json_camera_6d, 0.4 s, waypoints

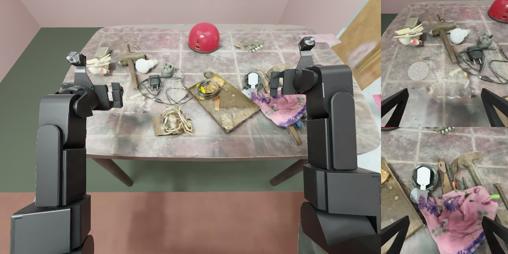R 302 -138 530, 6 -21 98, 100 -4 -7, 99. L -258 -110 507, 1 -42 91, 100 1 -1, 99. Base. Camera 529, 0 -49 -87
{"right": {"position": [0.302, -0.138, 0.530], "rotation": [-0.057, -0.977, -0.206, 0.997, -0.044, -0.067], "gripper": 0.099}, "left": {"position": [-0.258, -0.110, 0.507], "rotation": [0.002, -0.907, -0.421, 1.000, 0.008, -0.011], "gripper": 0.099}, "base": [0.000, 0.000, 0.000]}

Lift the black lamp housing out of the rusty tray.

{"right": {"position": [0.235, -0.213, 0.588], "rotation": [-0.144, -0.976, 0.161, 0.982, -0.161, -0.096], "gripper": 0.099}, "left": {"position": [-0.258, -0.111, 0.507], "rotation": [0.002, -0.904, -0.427, 1.000, 0.008, -0.011], "gripper": 0.099}, "base": [0.000, 0.000, 0.002]}
